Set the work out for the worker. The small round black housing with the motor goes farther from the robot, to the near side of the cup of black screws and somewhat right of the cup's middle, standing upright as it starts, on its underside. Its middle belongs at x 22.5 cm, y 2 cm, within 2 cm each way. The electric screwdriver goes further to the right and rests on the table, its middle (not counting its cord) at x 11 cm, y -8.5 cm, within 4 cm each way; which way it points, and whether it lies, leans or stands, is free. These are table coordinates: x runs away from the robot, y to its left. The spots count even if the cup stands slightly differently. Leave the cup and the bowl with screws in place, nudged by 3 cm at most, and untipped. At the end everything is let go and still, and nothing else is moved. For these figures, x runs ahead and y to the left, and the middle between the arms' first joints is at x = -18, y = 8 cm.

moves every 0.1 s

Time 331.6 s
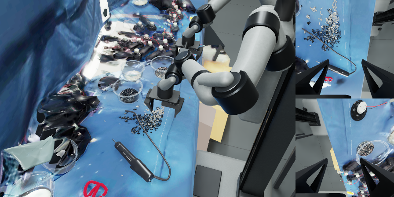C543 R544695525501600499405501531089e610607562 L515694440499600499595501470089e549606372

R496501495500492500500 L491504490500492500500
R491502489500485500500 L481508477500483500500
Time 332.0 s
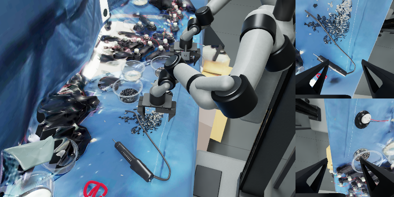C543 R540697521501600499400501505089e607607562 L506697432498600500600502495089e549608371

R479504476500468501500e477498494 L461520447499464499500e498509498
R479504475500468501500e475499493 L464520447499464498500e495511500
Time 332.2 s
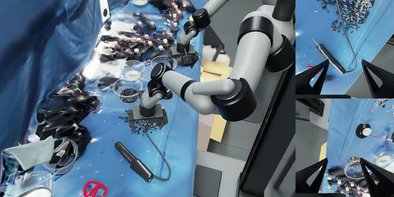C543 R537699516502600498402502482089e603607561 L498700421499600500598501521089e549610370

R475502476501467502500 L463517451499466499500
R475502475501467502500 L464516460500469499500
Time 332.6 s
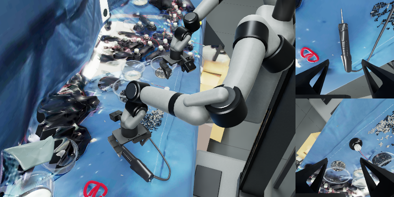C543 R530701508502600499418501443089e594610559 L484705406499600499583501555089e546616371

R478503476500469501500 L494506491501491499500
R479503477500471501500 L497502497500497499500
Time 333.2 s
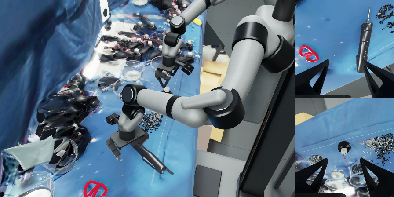C543 R522702498501600499453500412089e583615554 L483707405500600499580501561089e545618372

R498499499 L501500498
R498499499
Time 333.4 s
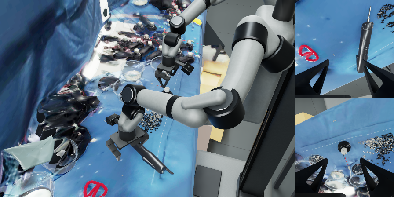C543 R522702498501600500453500412089e582615554 L483707404500600499579500561089e545618372

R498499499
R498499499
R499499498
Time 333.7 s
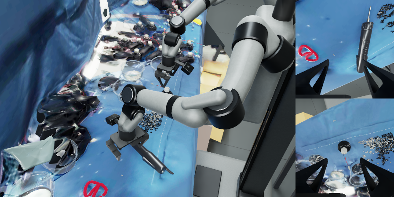C543 R522702498501600500453500412089e582615553 L483707404500600499579500561089e545618372

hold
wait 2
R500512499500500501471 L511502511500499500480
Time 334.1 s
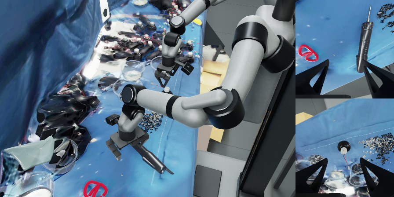C543 R521703498501600500453500412083e582616553 L483707405501600499579500562084e545619372

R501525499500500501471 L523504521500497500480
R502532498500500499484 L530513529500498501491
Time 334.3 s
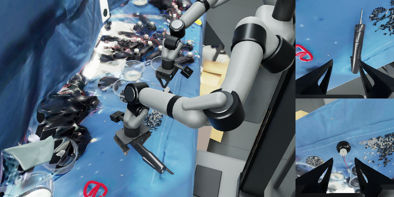C543 R521708498500600501453501412059e581618553 L488708410500600500577500564068e546621371

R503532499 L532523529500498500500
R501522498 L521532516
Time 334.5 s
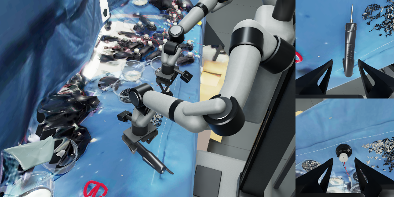C543 R522713498501600501453501412059e580622552 L494713414501600499576500565069e546625371

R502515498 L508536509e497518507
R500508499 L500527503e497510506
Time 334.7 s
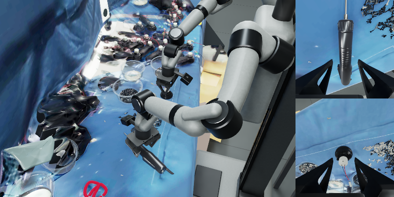C543 R522716498501600500453501412059e580623552 L496720414502600499576499565069e545629372

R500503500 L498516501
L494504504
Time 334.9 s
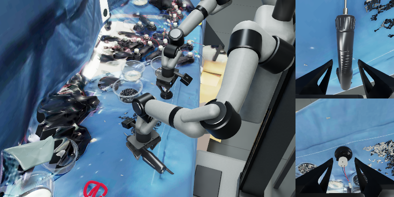C543 R522716498502600500453501412059e580624551 L496722415502600498576500565069e545630373

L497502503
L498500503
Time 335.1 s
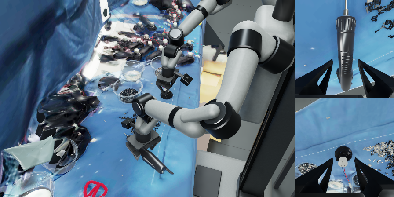C543 R522716498501600500453501412059e580624551 L496723415502600498576500565069e545630373

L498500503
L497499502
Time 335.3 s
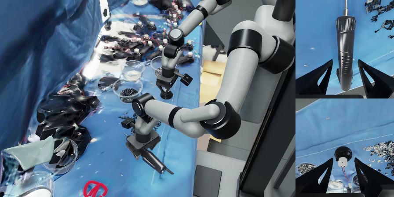C543 R522716498501600500453501412059e580624551 L496723415502600498576500565069e545630373

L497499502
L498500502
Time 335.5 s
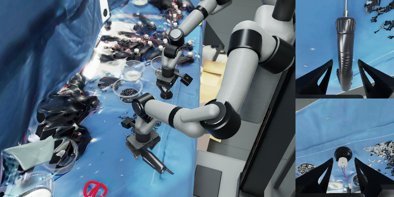C543 R522716498501600500453501412059e580624551 L496723415501600499576500565069e545630373

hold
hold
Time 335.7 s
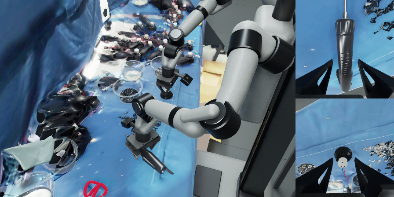C543 R522716498501600500453501412059e580624551 L496723415501600499576500565069e545630373

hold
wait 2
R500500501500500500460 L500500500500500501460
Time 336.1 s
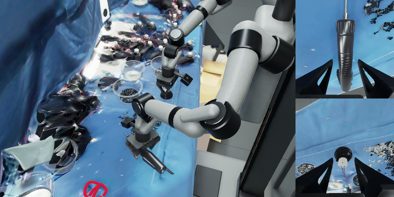C543 R522716498501600500453501412059e580624551 L495723415501600499576500565069e545630373

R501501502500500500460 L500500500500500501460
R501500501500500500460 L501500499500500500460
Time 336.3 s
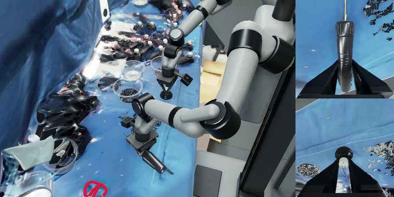C543 R522716497501600500453501412024e580624551 L495723416501600500576500565034e545630373

R501500502500500500476 L501500499500500500466
R501501502500500500478 L501500500500500500467
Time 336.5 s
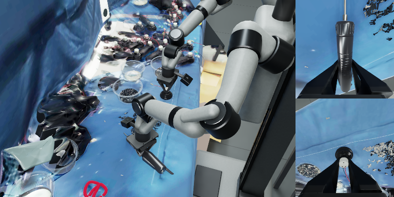C543 R522716498501600500453500412023e580624552 L495723416501600500576500565033e545630373

R501501502500500500478 L501500499500500500467
R498492503500500500478 L500492499500500500467
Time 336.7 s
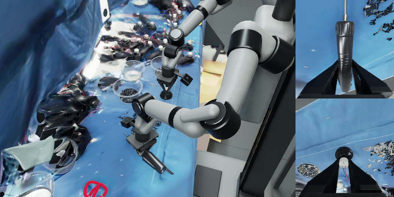C543 R522716498501600500453500412023e580623552 L495723416501600500576500565033e545630373

R495483505 L500483499
R487485509 L499476500
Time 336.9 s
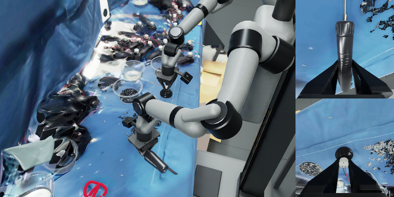C543 R521714499501600500454500411023e580622552 L497721416503600501576498565033e546628372

R478491512 L494471500
R482504513 L493472499
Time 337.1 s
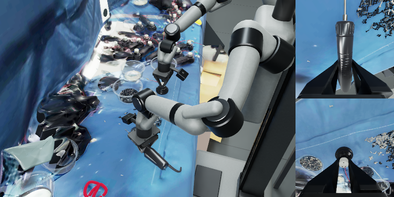C543 R517713502500600500453501412023e579621552 L497717416502600501576498565033e546626372

R488510505 L494474499
R494510499 L496483499e498485501
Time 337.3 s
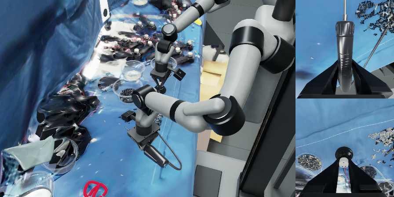C543 R514715504501600501453501412023e578623551 L497712416502600500576498565033e546623371

R498509498 L495490500e498488502
R499504497 L495494500
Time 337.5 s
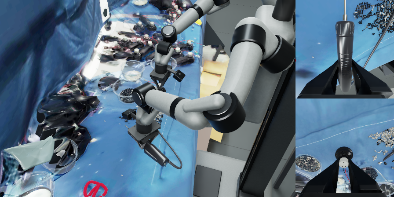C543 R514716504501600501453501412023e578624550 L497712416502600500576498564033e546621372

R499501498 L495496499
R499500498 L496496500
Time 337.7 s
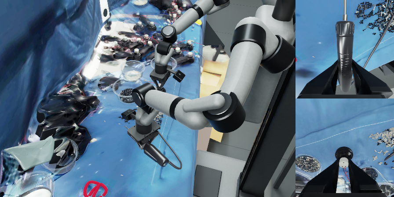C543 R514716504501600500453501412023e578624550 L497712416502600500576499565033e546621372

R499500498 L496496501
R499500498 L497497500
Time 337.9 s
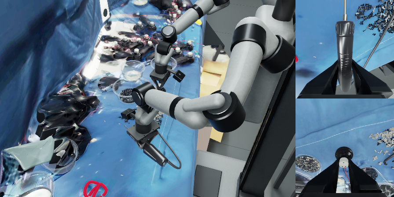C543 R514716504501600500453501412023e577624550 L496711416501600500576499565033e546621372

R499500498 L498498500
hold
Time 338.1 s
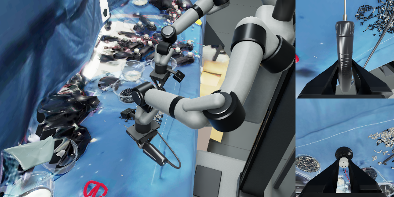C543 R514716504501600500453501412023e577624550 L496711416501600500576499565033e546621372

hold
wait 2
R500500500500501500522
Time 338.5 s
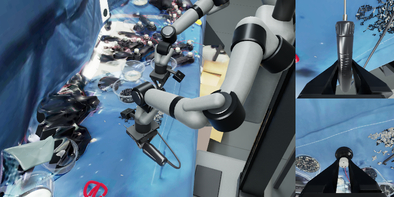C543 R514716504501600500453501412023e577624550 L496710416501600500576499565033e546621372

R500500500500500500522
R500500499500500500519
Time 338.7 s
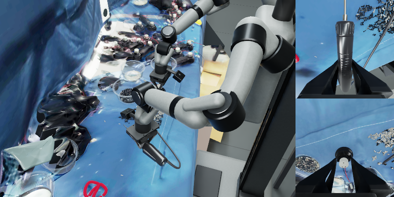C543 R514717504501600500453501412041e577624550 L496710416501600500576500565033e546621372

hold
hold
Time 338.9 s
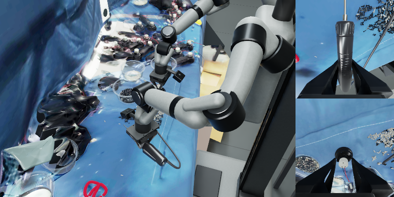C543 R514717503501600500453500412043e577624550 L496710416501600500576500565033e546621372

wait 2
R500487500
R500474500
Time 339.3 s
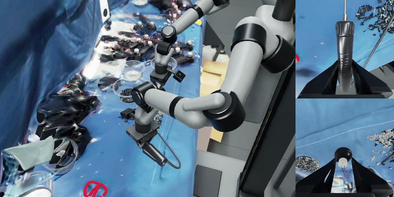C543 R515714502501600499454500411043e578623550 L496710416501600500576500565033e546621372

R500454503
R499442509
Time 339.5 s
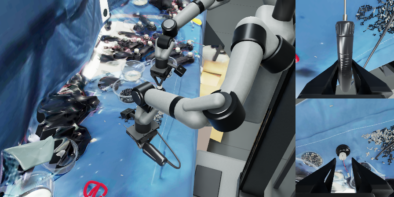C543 R515705502501600499453500412043e579618552 L496710416501600500576500565033e546621372

R506450531
R514465550
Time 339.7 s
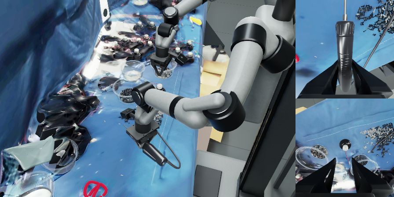C543 R515695508500600499455500411043e584611554 L496710416501600500576500565033e546621372

R522485566 L501492500
R523494567 L500483500
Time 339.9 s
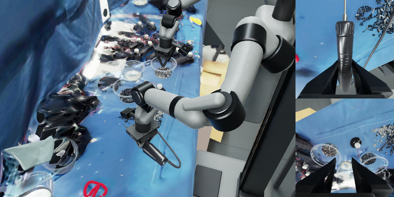C543 R519693518501600499454500411043e589607557 L496710416501600500576499565033e546620372

R522497567 L502479507499501500490e499483502
R521497570 L506478515499503501490e498484504
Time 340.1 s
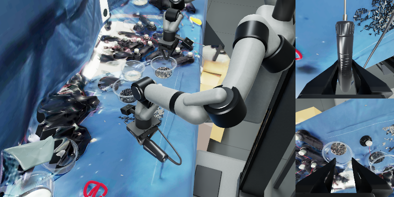C543 R524692534501600499454500411043e597604559 L497705417502600499576499565033e545617372

R523498569 L510485526500509501490
R524500568 L512491533500513501490
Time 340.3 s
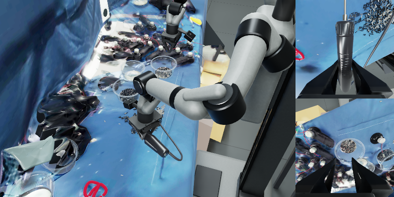C543 R529691548500600499454500411043e601603560 L498702421500600499580501560033e545616373

R524500565 L519497543501515500490
R523499561 L523500546501516500490
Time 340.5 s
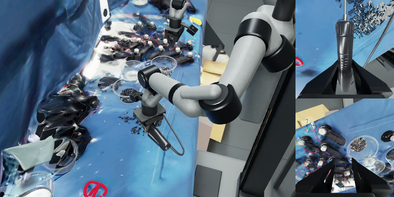C543 R533691560500600500454500411043e604602561 L503702430501600499586499551033e543617375

R518500546 L523499550501517500490e485506521
R514501534 L523498553500518501490e482504527
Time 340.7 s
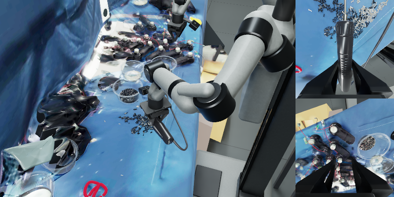C543 R536690568500600500453500412043e605602562 L507703436502600499590498543033e541619378

R508502516 L522496559501519502490
R503501505 L522496561501520502490
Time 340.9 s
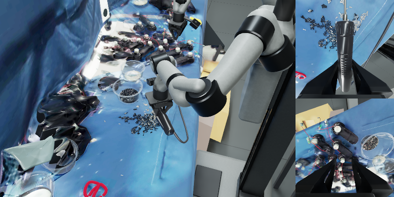C543 R537691572501600500453500412043e606603562 L513702450500600499596500528033e536621386

L528499561501521500490e479507543
L531500563501521500490e480502550
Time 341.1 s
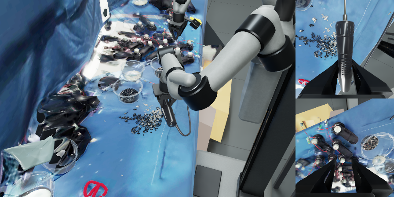C543 R537691572501600500453500412043e606603562 L520703461501600498599499514033e532623395

L526496564501520501490
L525494566502521501490
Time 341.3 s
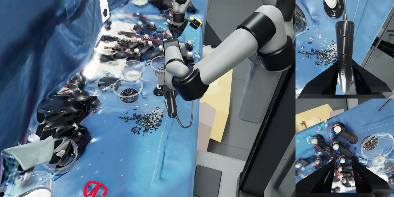C543 R537691572501600500453500412043e606603562 L523702471501600499600499504033e529624402

L530497564501522500490e490495560
L534499562500521499490e494486564
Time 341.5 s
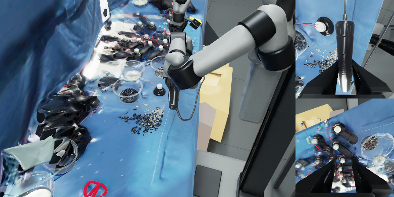C543 R537691572501600500453500412043e606603562 L530703485500600497599499485033e527623417

L530496565501521500490
L529494568502521501490
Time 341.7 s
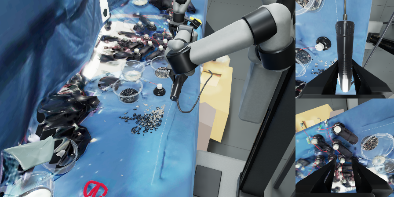C543 R537691572501600500453500412043e606603562 L534703494500600497597500475033e526621426

L532499564502522500490
L535502563501523499490e520477564
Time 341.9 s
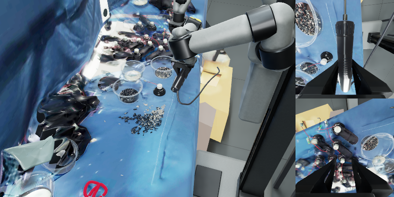C543 R537691572501600500453500412043e606603562 L539703507499600499592500461033e528618439

L527521548501516500490e520496552
L518538536501510501490
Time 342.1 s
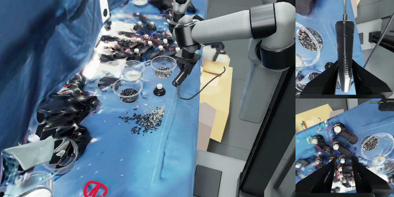C543 R537691572501600500453500412043e606603562 L544705517499600499586500450033e533615451

L511545516500505499490
L509541503
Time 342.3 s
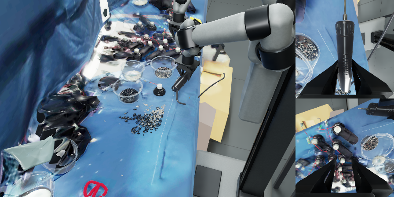C543 R537691572501600500453500412043e606603562 L545716520498600499585501447033e535620455

L506525503
L507514505
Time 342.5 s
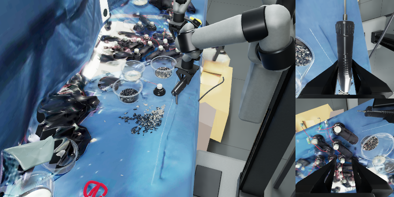C543 R537691572501600500453500412043e606603562 L545722520499600498585500447033e536624456

L507505505
L506502503
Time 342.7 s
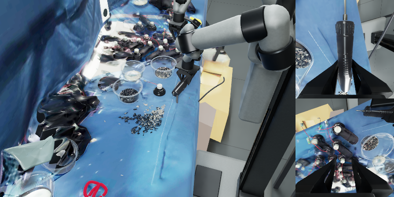C543 R537691572501600500453500412043e606603562 L546723520499600498585500447033e536625456

L504501502
L504501502
L504501502
L504501502
L503500502
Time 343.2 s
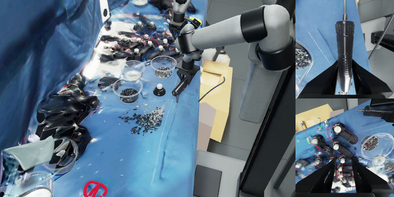C543 R537691572501600500453500412043e606603562 L546723520499600498584500446033e536625456

L502500502
hold
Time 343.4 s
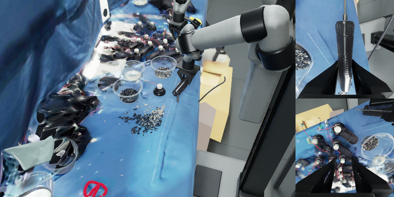C543 R537691572501600500453500412043e606603562 L547723521500600499584500446033e536625457

hold
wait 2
L500500500500500500523
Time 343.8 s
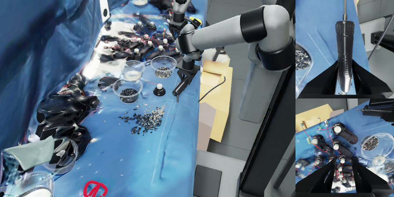C543 R537691572501600500453500412043e606603562 L547723521500600499584500446034e536625457

L500500500500500500523
L500500500500500500520
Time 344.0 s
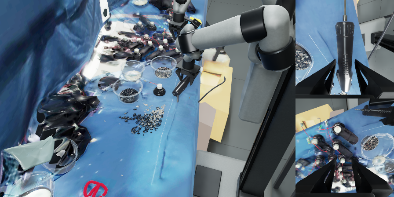C543 R537691572501600500453500412043e606603562 L547723521499600499584500446053e537625457

hold
hold
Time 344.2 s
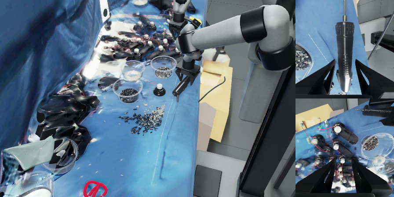C543 R537691572501600500453500412043e606603562 L547723521499600499584500446054e536625457

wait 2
L500488499
L500477499
